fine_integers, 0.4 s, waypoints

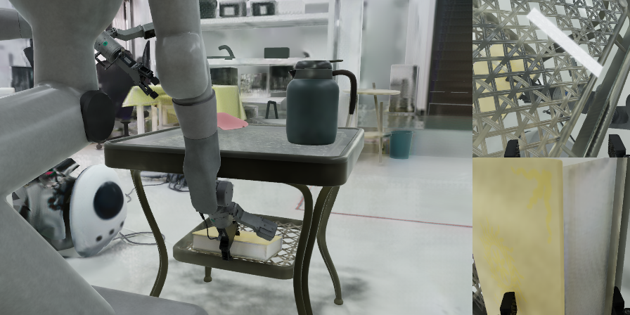R 352 -222 52, 66 3 -75, -75 2 -66, 70. L 340 3 483, 7 -76 -64, -72 -48 49, 70. Camera -695 -595 500, 93 32 -18, 33 -95 0
35229,-22202,5187,-17865,17941,-6369,7040,34019,310,48288,21447,-8825,5019,7040

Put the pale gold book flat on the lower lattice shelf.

33692,-22229,4731,-18066,18125,-6187,7040,34014,297,48298,21448,-8823,5022,7035
